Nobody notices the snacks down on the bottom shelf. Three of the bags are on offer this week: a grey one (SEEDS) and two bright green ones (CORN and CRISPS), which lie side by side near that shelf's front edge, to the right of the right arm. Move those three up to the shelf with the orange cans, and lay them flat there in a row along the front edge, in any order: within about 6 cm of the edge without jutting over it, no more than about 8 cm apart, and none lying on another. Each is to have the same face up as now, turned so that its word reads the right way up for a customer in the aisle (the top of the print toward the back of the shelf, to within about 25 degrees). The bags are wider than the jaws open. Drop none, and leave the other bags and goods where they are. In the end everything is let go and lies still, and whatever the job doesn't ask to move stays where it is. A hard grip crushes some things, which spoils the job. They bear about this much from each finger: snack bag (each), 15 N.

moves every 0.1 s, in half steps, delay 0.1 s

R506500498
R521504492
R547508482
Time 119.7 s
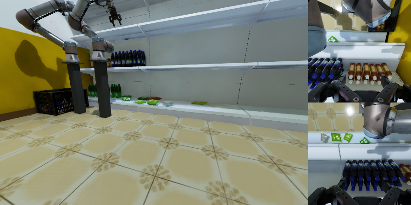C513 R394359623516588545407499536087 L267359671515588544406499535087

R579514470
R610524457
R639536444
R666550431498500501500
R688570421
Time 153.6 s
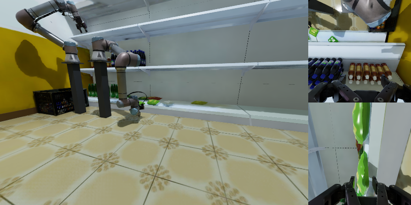C513 R451587596501500600500600500046 L267359671515588544406499535087

R496502525
R496502523
R495502521
R497502520
R496502518
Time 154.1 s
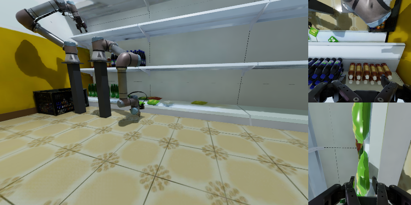C513 R451587599501500600500600500046 L267359671515588544406499535087

R496502517
R496502517
R497502514
R497502514
R497502514
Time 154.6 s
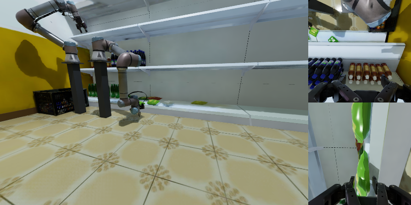C513 R451587600501500600500600500046 L267359671515588544406499535087

R496502512
R496502512
R496502512
R496502512
R496502512
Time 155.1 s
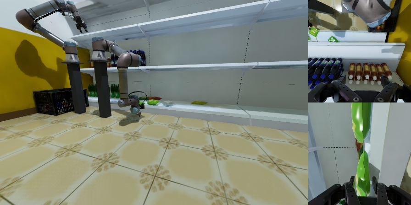C513 R451587602501500600500600500046 L267359671515588544406499535087

R496502512
R496502512
R496502512
R497500510
R496500508
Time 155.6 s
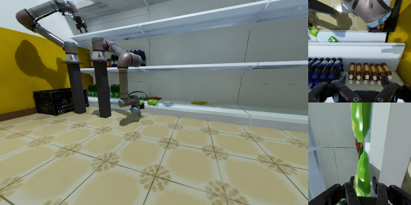C513 R451587603501500600500600500046 L267359671515588544406499535087

R496500506
R497502503
R497502503
R497502503
R497502503
R497502503
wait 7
R502498499500500500480
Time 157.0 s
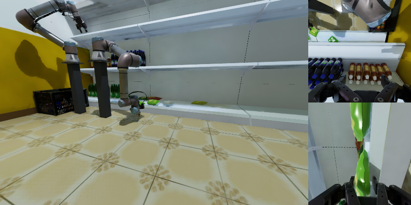C513 R451587604501500600500600500046 L267359671515588544406499535087

R502498499500500500480
R502498499500500500480
hold
R502500499500500500491
R501500497
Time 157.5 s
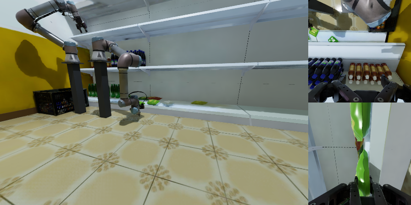C513 R451587604501500600500600500027 L267359671515588544406499535087

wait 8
R501488502
R501474502502500499500
R501464502
R501464502504500500500
R499460503
R500458504506500500500
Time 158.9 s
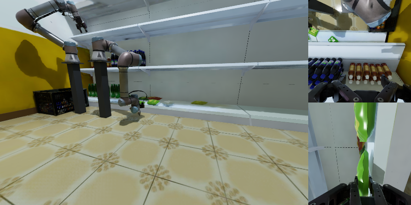C513 R451584604501499600500600501027 L267359671515588544406499535087

R500454504506500500500
R500452504508500499500
R500450506509500501500
R500450506509500501500
R500456506507500502500
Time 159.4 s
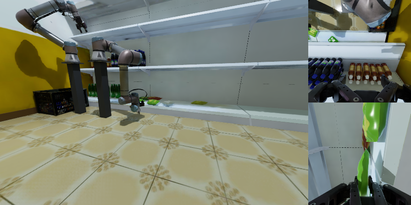C513 R451577604501496600500600504027 L267359671515588544406499535087

R500468504
R501480502
R501488502
R501494502
R499496503
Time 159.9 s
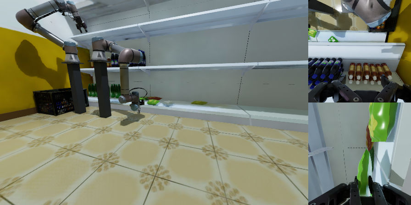C513 R451573604501493600500600507027 L267359671515588544406499535087

hold
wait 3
R505492496
R516470479
R533434456
R548388429500502500500
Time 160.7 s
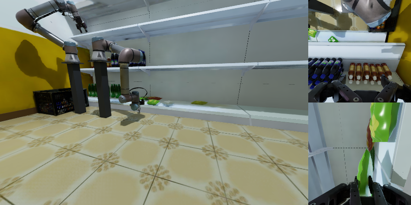C513 R452571604501493600499600507027 L267359671515588544406499535087

R561342400
R566294379
R550328400
R545298391
R536268386502502499500
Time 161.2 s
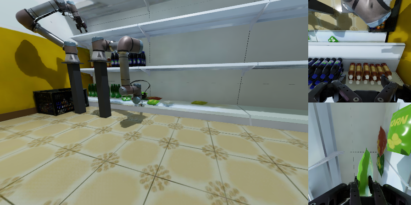C513 R460549590502493600500600507027 L267359671515588544406499535087

R526310409
R515274403
R499246406500504500500
R493292426
R480266429
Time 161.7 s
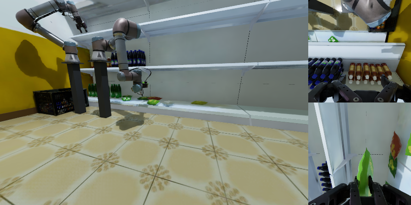C513 R464516575503493600500600507027 L267359671515588544406499535087

R464252439
R466302455
R452286463
R441284475
R430278485500502500500
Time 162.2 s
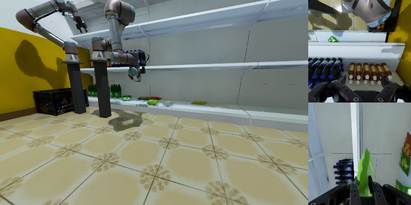C513 R460483566504493600500600507027 L267359671515588544406499535087

R424286497
R426310507
R434346512
R449390513
R465430509
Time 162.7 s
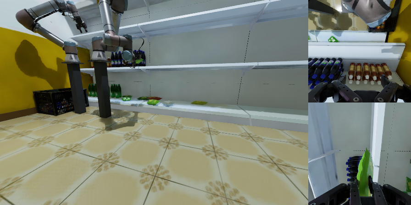C513 R450453566504493600500600507027 L267359671515588544406499535087

R479460506
R488480502
R494490500
R497496499
hold
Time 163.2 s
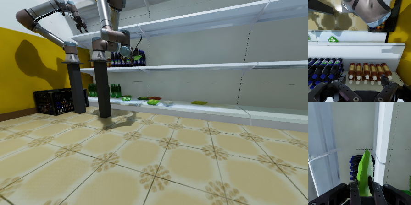C513 R446446567504493600500600507027 L267359671515588544406499535087

hold
R503494497
R511476489
R519446478500502500500
R532408467
R541366457
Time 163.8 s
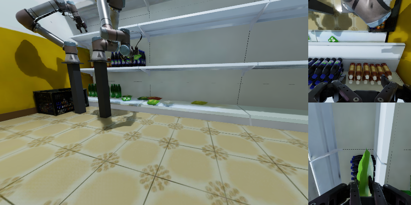C513 R447443565505493600500600507027 L267359671515588544406499535087

R548324452500504500500
R549282454
R545244462
R533292475
R526268488
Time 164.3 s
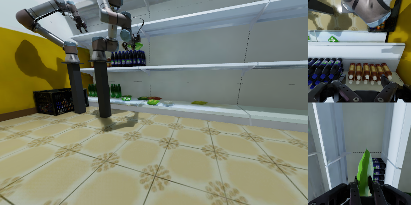C513 R453416559506493600500600507027 L267359671515588544406499535087

R517246504500502500500
R512294508
R500264523
R488244543499504498500
R489294538
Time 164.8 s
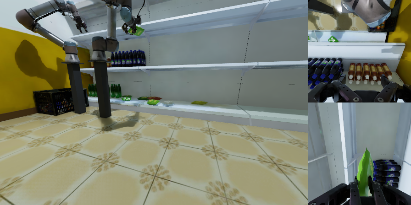C513 R456382558507492599500600508027 L267359671515588544406499535087

R476274556
R465266571
R454256588
R460308575
R456320581500502500500
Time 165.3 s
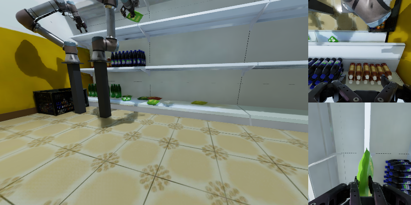C513 R452347567508493599501600507027 L267359671515588544406499535087

R453340580
R455358574
R464388563
R476426543
R486456526
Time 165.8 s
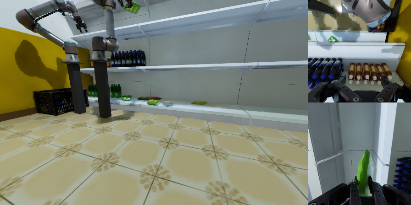C513 R445323578509493599501600507027 L267359671515588544406499535087

R492478514
R498490505
R501496502
hold
hold
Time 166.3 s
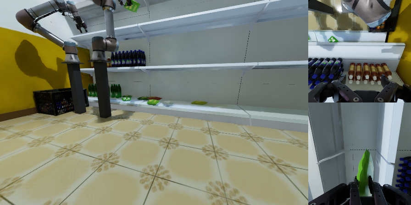C513 R444319581509493599501600507027 L267359671515588544406499535087

hold
R495500508
R485502518498496501500
R478502527
R472504534498492501500
R471504537497492499500
R469504537497492499500
R470504539497492499500
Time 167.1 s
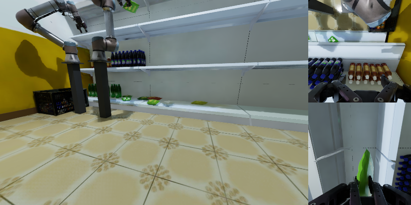C513 R440320585507493600500600506027 L267359671515588544406499535087

R469504537498492501500
R469504537498492501500
R469504537498492501500
R467504538498492501500
R468506540499490498500
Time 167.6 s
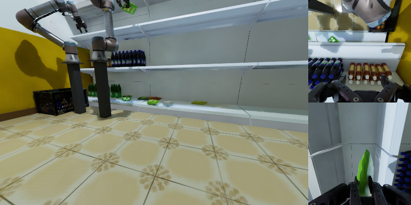C513 R436320590503495600500600505027 L267359671515588544406499535087

R468506540499490498500
R468506540499490498500
R468504540497492499500
R469504537498492501500
R469504537498492501500
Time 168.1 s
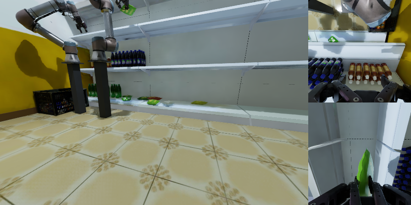C513 R431320596498495600501600505027 L267359671515588544406499535087

R469504537498492501500
R469504537498492501500
R469504537498492501500
R467506538497492499500
R468506540497492499500
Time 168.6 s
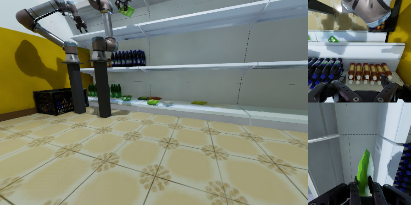C513 R427321602494496600500600504027 L267359671515588544406499535087

R468506540499492498500
R469504537500492500500
R469504537500492500500
R469504537498490501500
R469504537498490501500
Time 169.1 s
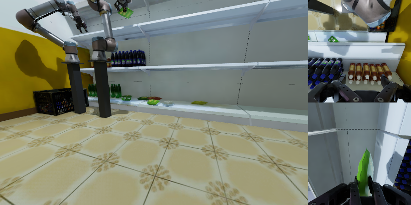C513 R422321608490497599501600503027 L267359671515588544406499535087

R467504538498490501500
R467504538498492501500
R468504540497492499500
R468504540497492499500
R470504539499492498500
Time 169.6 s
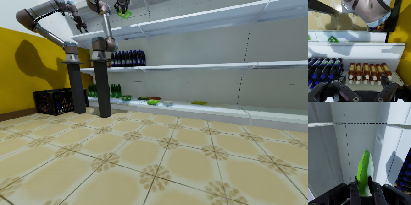C513 R417322614485498599501600502027 L267359671515588544406499535087

R469504537500492500500
R469504537500492500500
R469504537498492501500
R469504537498492501500
R470504539498492501500
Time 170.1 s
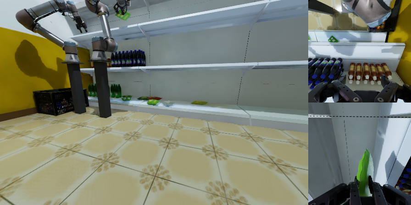C513 R412322619481499598501600501027 L267359671515588544406499535087

R470504539498492501500
R470504539498492501500
R469504537498492501500
R469504537500492500500
R469504537500492500500
